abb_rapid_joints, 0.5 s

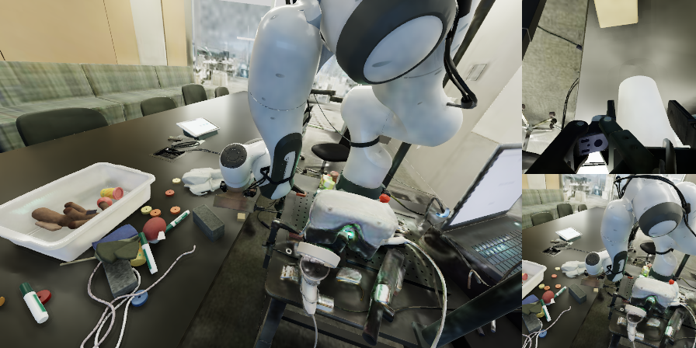R joints 65 51 -44 -149 -14 177 124, 390 -37 63, 12 -58 -81, 98 18 2, 50. Camera 193 562 563, 17 -84 -52, -95 -28 15
MoveAbsJ [65.3,50.9,-43.9,-148.8,-13.6,177.4,123.5], vmax, fine, tool0;
g_MoveTo 50.5;

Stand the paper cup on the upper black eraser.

MoveAbsJ [79.6,47.0,-58.5,-161.6,-22.0,190.8,110.7], vmax, fine, tool0;
g_MoveTo 51.0;
